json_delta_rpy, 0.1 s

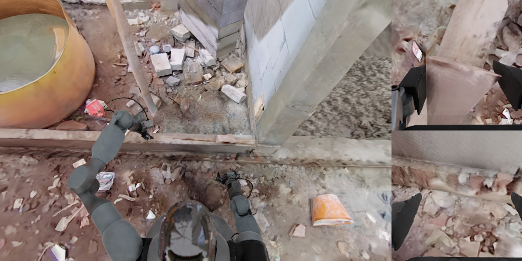R 421 -204 262, 78 15 -60, 17 -98 -2, 92. L 622 280 352, 16 -31 -94, -93 -38 -3, 64. Camera 70 -11 1577, 43 0 -90, 3 -100 1

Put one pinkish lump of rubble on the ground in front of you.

{"right": {"position": {"x": 5.9, "y": 0.4, "z": 9.4}, "rotation": {"roll": -1.8, "pitch": 0.9, "yaw": 3.7}}, "left": {"position": {"x": -11.4, "y": -9.4, "z": 2.1}, "rotation": {"roll": -0.1, "pitch": -2.4, "yaw": -0.3}, "grip": 0.25}}
